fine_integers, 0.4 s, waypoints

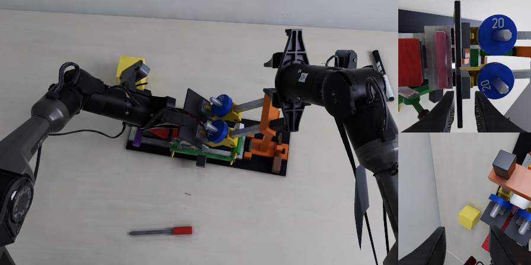R 410 -102 288, 52 38 -77, -81 -8 -58, 39. L 376 73 148, 11 -78 -62, -6 -63 77, 20. Camera -1 -14 951, 40 4 -91, 10 -99 0
40963,-10200,28835,-19063,15555,-2230,3876,37637,7275,14825,22455,-121,1561,2012

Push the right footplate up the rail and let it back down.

40989,-10285,28785,-19069,15549,-2237,3969,37780,5882,13025,22652,-317,646,1948
